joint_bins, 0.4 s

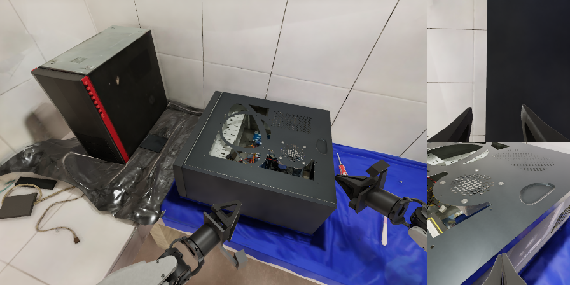R joints -16 -66 40 112 -57 -9 7, 572 -205 196, 68 65 -34, 69 -72 0, 1. L joints -21 42 -28 -130 -65 12 2, 406 74 186, 85 -53 -7, -8 0 -100, 47. Torso joints -318. Base. Head 14 46. Camera 142 71 724, 66 17 -73, 25 -97 0

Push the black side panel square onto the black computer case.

149 97 121 142 112 151 119 53 128 128 128 128 128 128 128 137 128 128 128 128 128 128
